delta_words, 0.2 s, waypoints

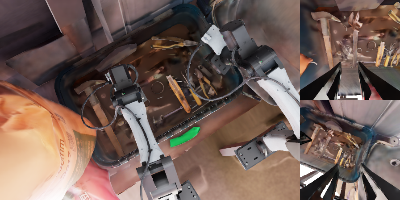R 185 1181 327, -39 87 32, 62 -1 78, 52. L -76 1337 206, -6 99 12, 87 -1 50, 40. Camera 2222, 0 99 15, 100 0 0

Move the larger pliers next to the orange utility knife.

R left 39 down 69 away 45 ccw 16 tipright 3 open 8 L left 11 up 62 near 69 tipaway 6 ccw 1 tipleft 4 open 1
